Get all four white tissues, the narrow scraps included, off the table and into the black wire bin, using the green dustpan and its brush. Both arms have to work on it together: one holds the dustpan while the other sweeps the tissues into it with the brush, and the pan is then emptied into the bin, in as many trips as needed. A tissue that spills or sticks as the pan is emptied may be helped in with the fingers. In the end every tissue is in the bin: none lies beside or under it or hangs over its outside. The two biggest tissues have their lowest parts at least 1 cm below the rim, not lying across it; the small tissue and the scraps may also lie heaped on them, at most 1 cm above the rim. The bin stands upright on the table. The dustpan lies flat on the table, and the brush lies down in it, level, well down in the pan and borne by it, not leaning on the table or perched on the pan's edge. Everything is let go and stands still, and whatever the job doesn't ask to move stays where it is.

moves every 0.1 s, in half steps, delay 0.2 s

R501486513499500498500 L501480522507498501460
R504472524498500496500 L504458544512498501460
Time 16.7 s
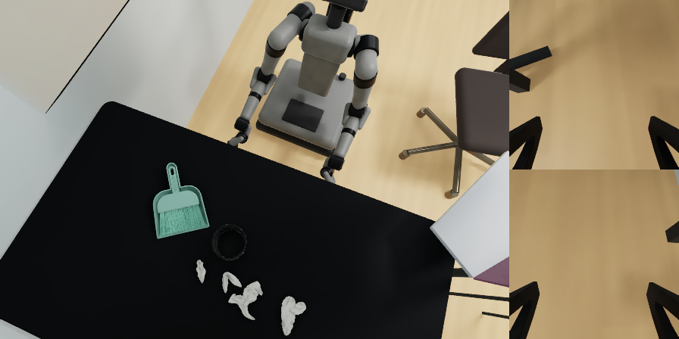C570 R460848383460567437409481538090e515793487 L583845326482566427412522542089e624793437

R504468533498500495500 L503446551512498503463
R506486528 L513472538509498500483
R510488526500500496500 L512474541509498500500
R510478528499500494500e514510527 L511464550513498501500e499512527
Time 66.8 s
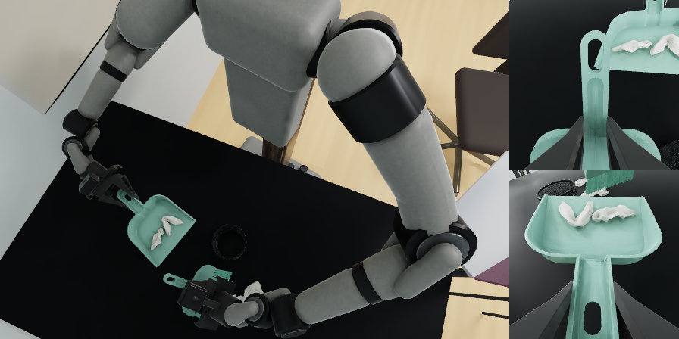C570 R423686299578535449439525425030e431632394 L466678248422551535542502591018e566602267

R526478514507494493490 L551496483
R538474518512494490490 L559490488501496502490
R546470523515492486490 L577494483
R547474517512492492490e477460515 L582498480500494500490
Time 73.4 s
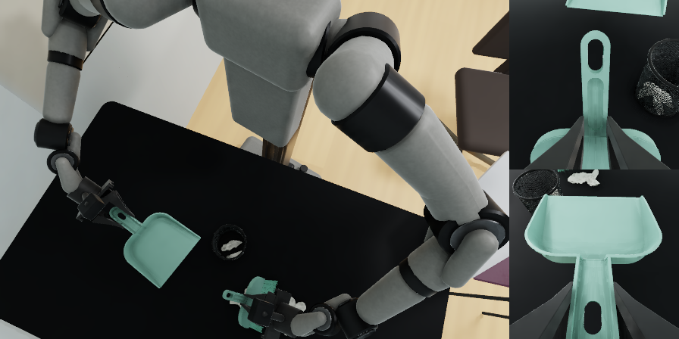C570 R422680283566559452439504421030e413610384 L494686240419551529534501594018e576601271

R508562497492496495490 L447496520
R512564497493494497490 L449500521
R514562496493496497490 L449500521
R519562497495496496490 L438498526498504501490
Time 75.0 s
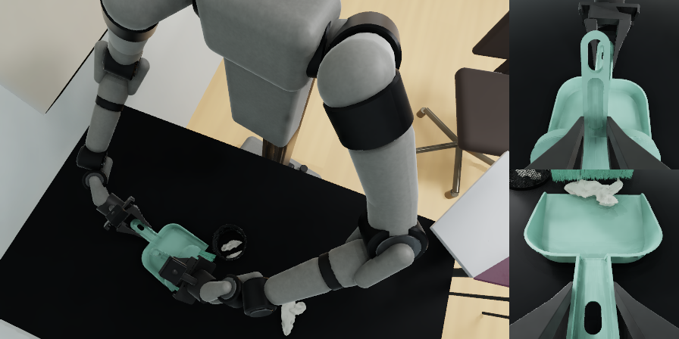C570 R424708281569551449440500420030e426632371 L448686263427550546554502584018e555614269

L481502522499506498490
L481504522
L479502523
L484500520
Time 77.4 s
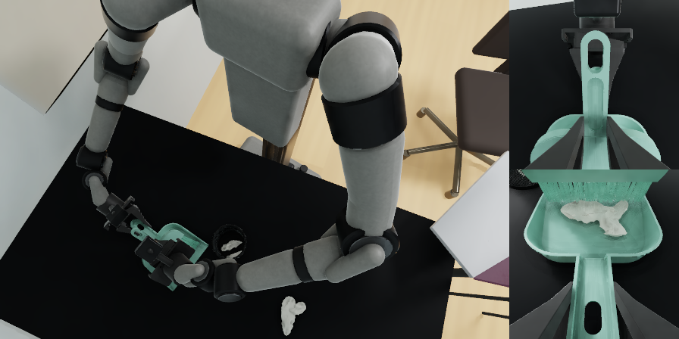C570 R424708281569552449441500420030e426632371 L438685272430551550559502581018e548616269

L532478453502494499490
L530474447503488501490
L524470446501488502490
R497478502497500495490 L533478438499486503490
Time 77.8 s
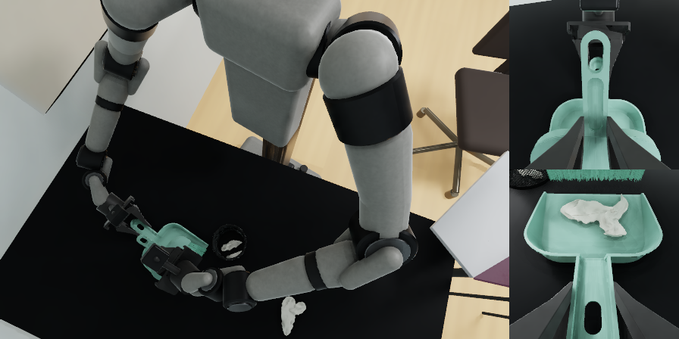C570 R424708282569552449440500420030e426632371 L444681266429552548557501582018e553612267

R492456505491500489490 L538478437499482503490
R487444506488500486490 L543480434499480503490
R484446505495500484490 L555486445501486502490
R488446503501500483490 L563486457499490503490
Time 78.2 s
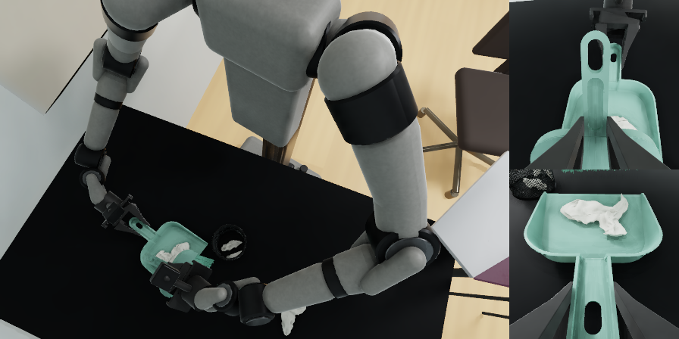C570 R423703282572546448441501420030e425631373 L452679255425553540548501588018e559608267

R488446500503500483490 L570490464501494502490
R488458500502500489490 L547492474
R495462508507498488490 L550492477501496502490
R506462517512496485490 L561490479e538488511
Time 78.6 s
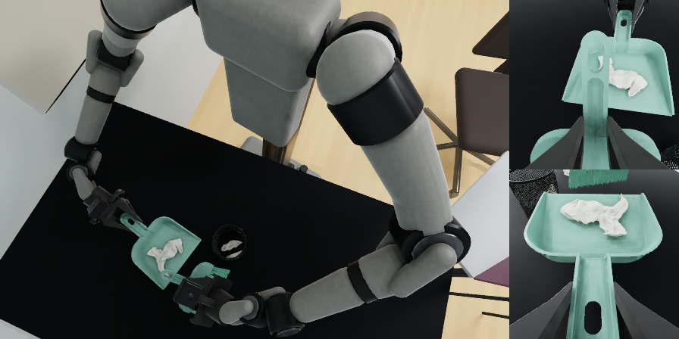C570 R421694283576538448441508420030e422628375 L464679248423553536543501590018e566604268

R504456521515496486490 L577494476e545484514
R497466514509498492490 L558496479
R509470525509496492490 L555494485
R527472537514494488490 L559488481
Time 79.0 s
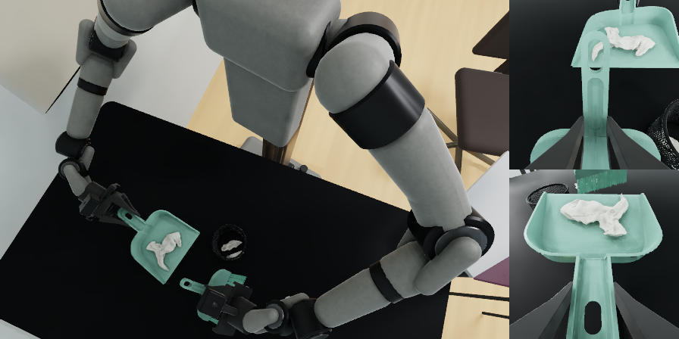C570 R422688287581536453444520420030e419623379 L476679244423554535542501591018e572601269

R533472550517494486490 L575492472501496502490
R518484538513498491490 L557496474
R520486535512498492490 L555496478
R530480538512496490490 L560490475
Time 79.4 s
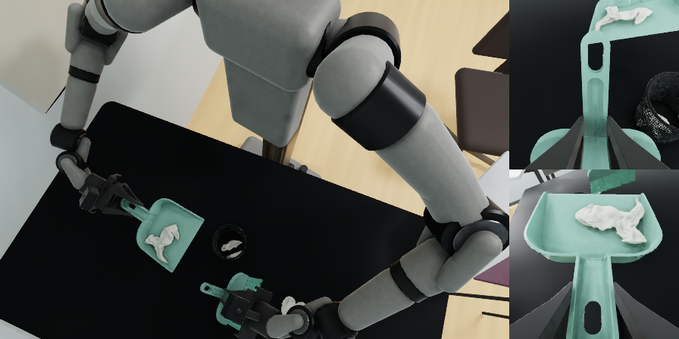C570 R427684294585534459449531420030e416617384 L487679242422553534541501591018e576598271

R537476545516496487490 L573492469
R520486535512498492490 L559496473
R527488523509498499490 L552494478498498501490
R543484518510498501490 L560490475
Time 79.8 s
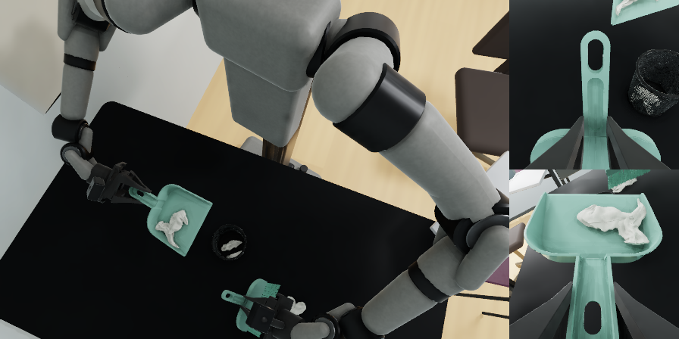C570 R433681302588532466455541421030e415611388 L499679238422553534541501591018e579596272

R550480518510498501490 L569492470501496502490
R529488515507500500490 L558496472
R524490508505500504490 L543494481
R528492503503500505490 L537490483
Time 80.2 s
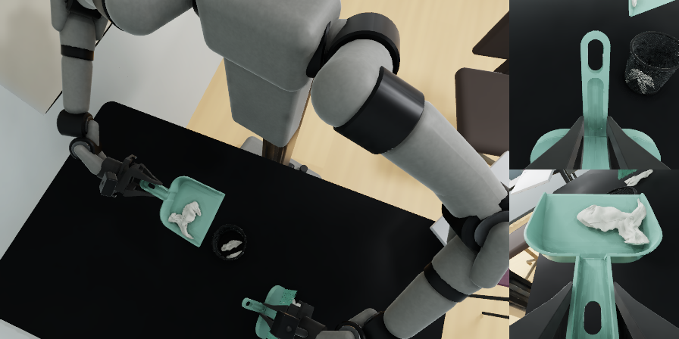C570 R441678305589534470456545422030e413606391 L509679234422552533539500592018e581596273

R533490503502498503490 L536490481
R520494501503500505490 L531492482
R516494502 L526490485
R513494501 L521490489
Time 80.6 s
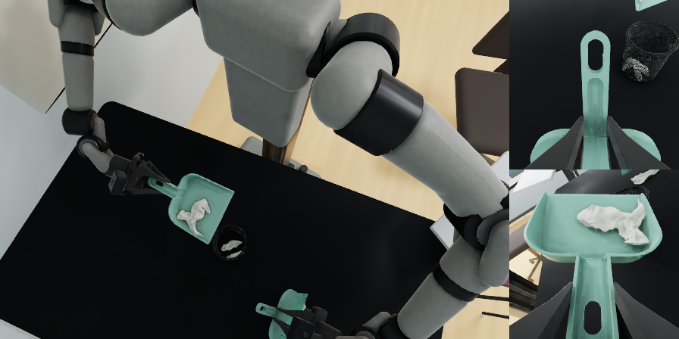C570 R446677306589536471456546423030e413604392 L515679232421552534540500592018e582596273

R512496500502500503490 L520490487
R512496500 L519490485
R512494500501500504490 L517490486
R512494500 L517492489
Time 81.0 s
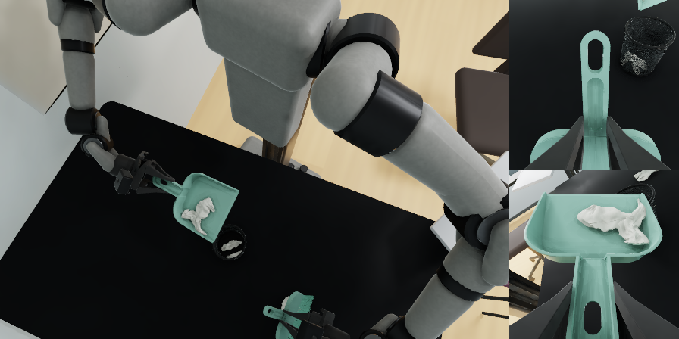C570 R449677307589537472456547423030e413602392 L518679231421552534540500592018e582596273

R507496500 L513490491
R502496499 L507490493
L503490493
L503490491
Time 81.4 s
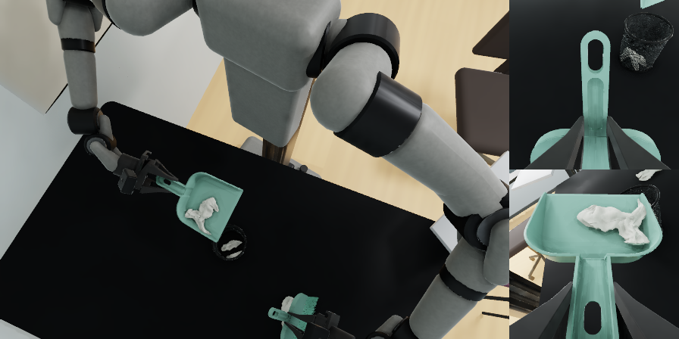C570 R450676307588538472456546423030e412602393 L520679231421551534540500592018e582596273

R501496497 L505490492
L501492494
L502496499
hold
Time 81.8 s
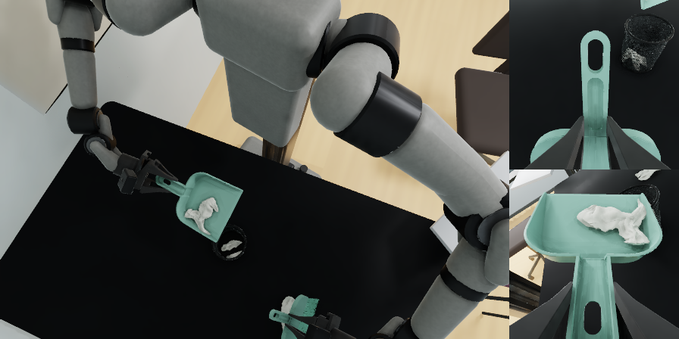C570 R450676307588539472455546423030e412601393 L520678230421551534540501592018e582596273

hold
hold
R502486492508500509490
R501474483515498519490
R504460476513496523490
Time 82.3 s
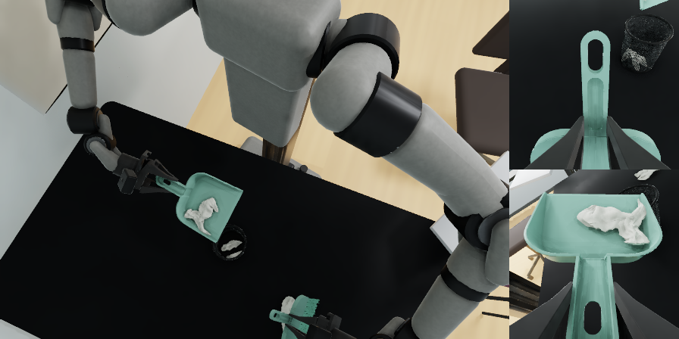C570 R451676307587541473454548425030e412600392 L521678230421551534540501592018e582596273

R502460477512498526490
R510464486514500525490
R514464488513500523490
R516462487513500523490
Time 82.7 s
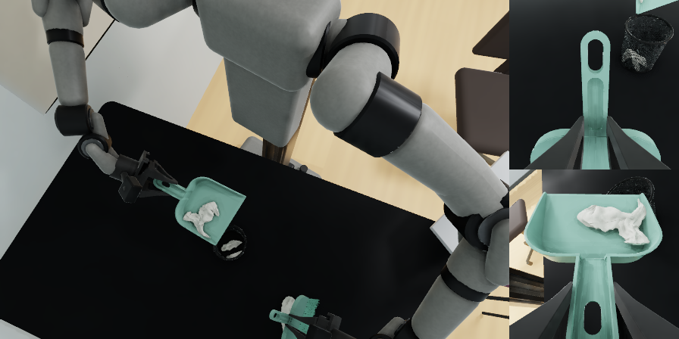C570 R453669303579558479447547430030e410594390 L520678230421551534540501592018e582596273

R518460484513498523490
R523460477511498521490
R529460474510498522490e493492452
R531464475510498522490e493492442
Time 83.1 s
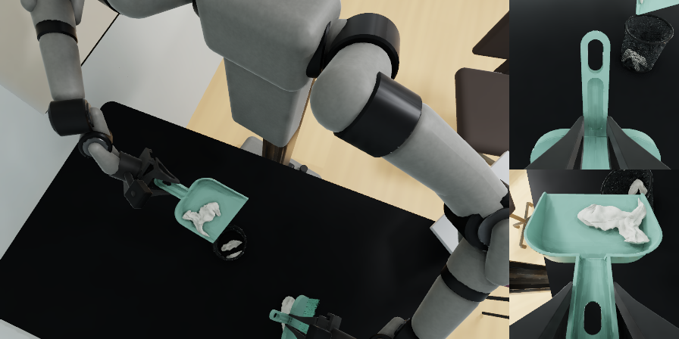C570 R455663301567573486438545435030e409591385 L520678230421551534540501592018e582596273

R529458471509498521490
R524460467510500522490
R537464473510498520490
R533478481505496508490e503504446
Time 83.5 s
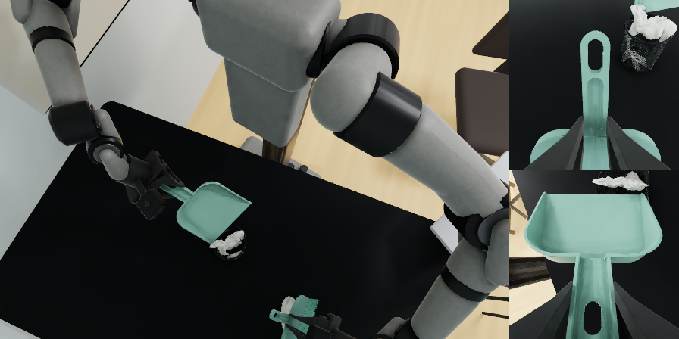C570 R459657298553584494430539440030e408591375 L520678230421551534540501592018e582596273

R517488486e501488476
R496498493
R496496491
R500498493
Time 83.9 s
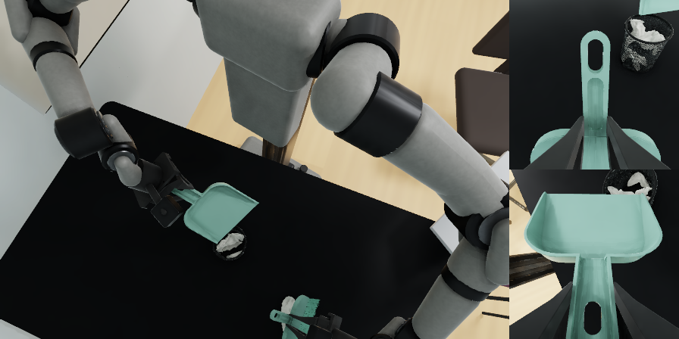C570 R464654297550587498430539440030e408593368 L521678230421551533540501592018e582596274

R498498494
R499498496
hold
hold
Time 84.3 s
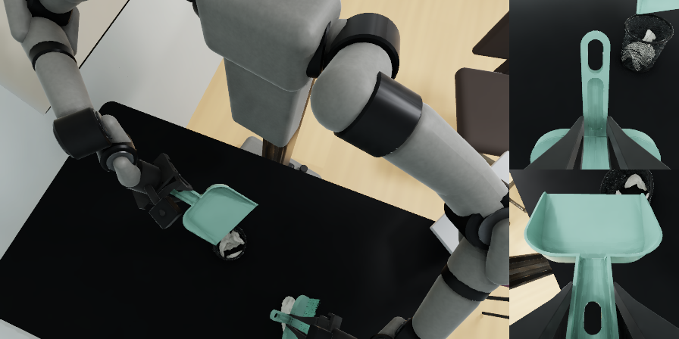C570 R463654296550586497430538439030e408593368 L521678230421551533540501592018e582596274

hold
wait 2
R473508491488498496490 L497512499498498501490
R447518484476496492490 L496524498
R439524494482496498490 L497526499
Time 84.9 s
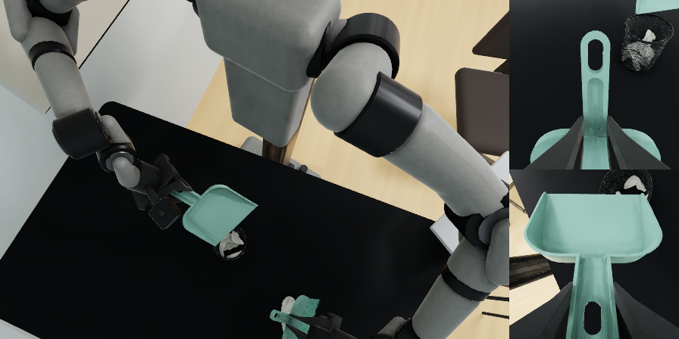C570 R463654294553585493432537437030e408591370 L521678229421551533539502592018e582597274

R442526499484496494490 L493524507
R442524488476494492490e502472537 L495522503
R443526497481496496490e502474529 L498520501
R445528500483496496490 L496520505
